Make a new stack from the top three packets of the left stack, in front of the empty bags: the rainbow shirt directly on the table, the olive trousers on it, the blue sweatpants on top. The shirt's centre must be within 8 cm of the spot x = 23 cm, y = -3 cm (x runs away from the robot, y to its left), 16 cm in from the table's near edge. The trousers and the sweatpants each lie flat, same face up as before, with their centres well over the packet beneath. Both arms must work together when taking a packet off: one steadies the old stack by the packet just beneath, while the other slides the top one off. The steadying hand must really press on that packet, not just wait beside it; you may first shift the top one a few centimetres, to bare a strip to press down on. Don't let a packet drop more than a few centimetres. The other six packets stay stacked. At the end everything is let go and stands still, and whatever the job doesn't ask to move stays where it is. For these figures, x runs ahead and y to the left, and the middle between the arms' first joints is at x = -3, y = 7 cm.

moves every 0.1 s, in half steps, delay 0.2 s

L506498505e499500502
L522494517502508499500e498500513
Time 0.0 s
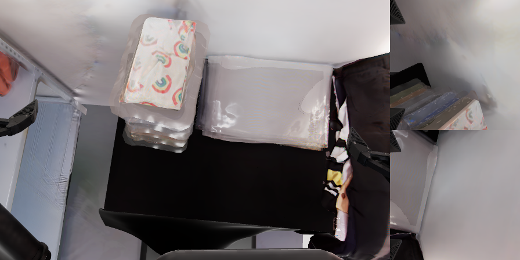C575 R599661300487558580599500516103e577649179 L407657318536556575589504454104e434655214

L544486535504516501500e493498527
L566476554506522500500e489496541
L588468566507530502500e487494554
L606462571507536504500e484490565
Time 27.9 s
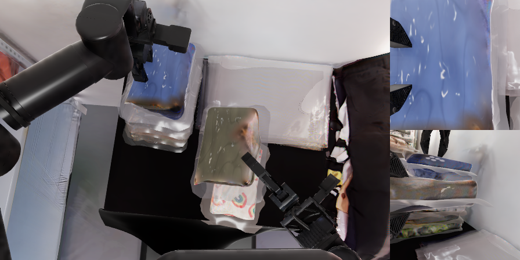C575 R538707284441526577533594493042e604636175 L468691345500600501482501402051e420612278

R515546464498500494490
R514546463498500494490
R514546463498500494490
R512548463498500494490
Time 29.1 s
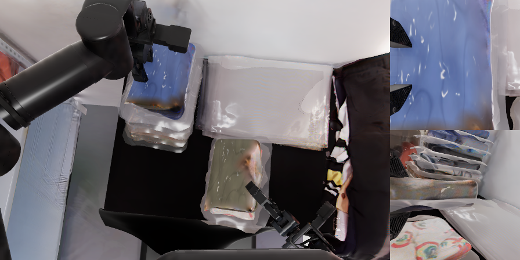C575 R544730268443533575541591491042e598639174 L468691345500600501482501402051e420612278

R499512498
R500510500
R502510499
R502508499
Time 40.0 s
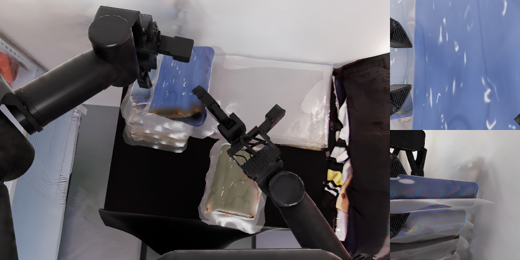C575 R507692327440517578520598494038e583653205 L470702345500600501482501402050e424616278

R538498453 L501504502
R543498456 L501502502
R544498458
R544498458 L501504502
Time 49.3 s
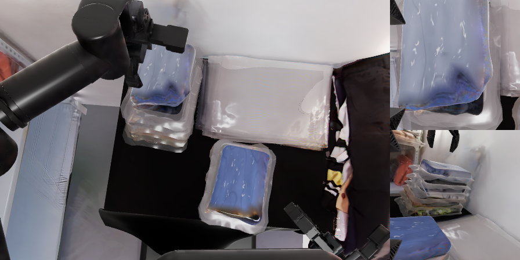C575 R559697257445532577541591491103e622607166 L467691345500600501481501402103e419612278

hold
hold
hold
hold
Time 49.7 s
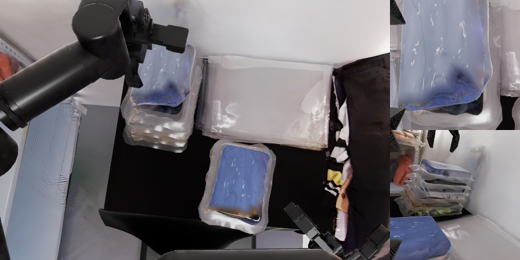C575 R559697257445532577541591491103e622607166 L467691345500600501481501402103e419612278

hold
hold
hold
hold
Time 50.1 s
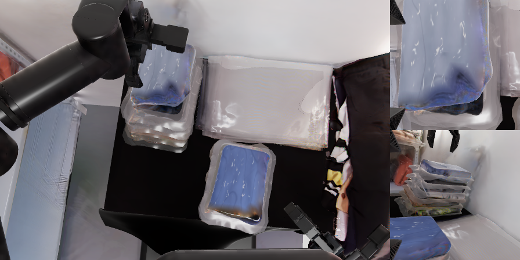C575 R559697257445532577541591491103e622607166 L467691345500600501481501402103e419612278

done
